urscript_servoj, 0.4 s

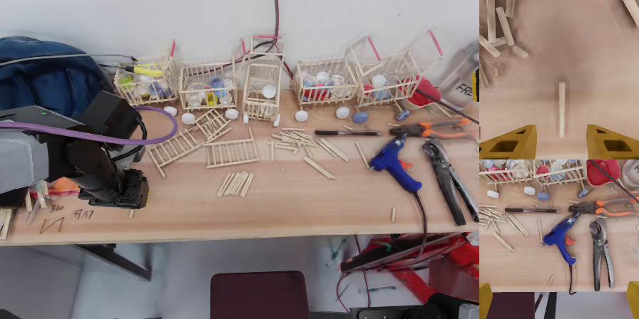R joints -13 77 97 -83 -6 -12, 276 -358 296, 46 0 -89, 0 -100 0, 93. L joints -25 90 53 -49 -2 -19, 244 202 38, 7 -1 -100, -10 -99 0, 30. Camera 53 5 544, 47 -4 -88, -4 -100 2
servoj([-0.2310, 1.3436, 1.6868, -1.4407, -0.1071, -0.2031]) # right
rq_move(0) # right
servoj([-0.4326, 1.5726, 0.9200, -0.8483, -0.0276, -0.3312]) # left
rq_move(172) # left

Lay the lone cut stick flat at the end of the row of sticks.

servoj([-0.4194, 1.5348, 0.8908, -0.8496, 0.0139, -0.3018]) # left
rq_move(169) # left
